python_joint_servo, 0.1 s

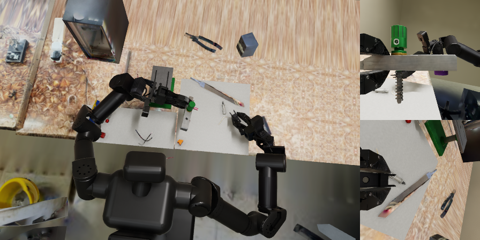R joints 33 -57 -46 -122 -47 41 46, 427 -381 75, 64 53 -56, 64 -77 -1, 28. L joints -59 24 -52 -81 -2 -47 -47, 421 -134 193, -13 -97 -20, -19 22 -96, 26. Camera -20 -146 1445, 28 3 -96, 13 -99 0
right.servo_j([0.579, -0.994, -0.810, -2.132, -0.812, 0.714, 0.795])
right.gripper.move(0.028)
left.servo_j([-1.028, 0.427, -0.899, -1.416, -0.033, -0.819, -0.816])
left.gripper.move(0.026)

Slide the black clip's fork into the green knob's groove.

right.servo_j([0.573, -0.987, -0.845, -2.151, -0.829, 0.727, 0.808])
right.gripper.move(0.000)
left.gripper.move(0.000)
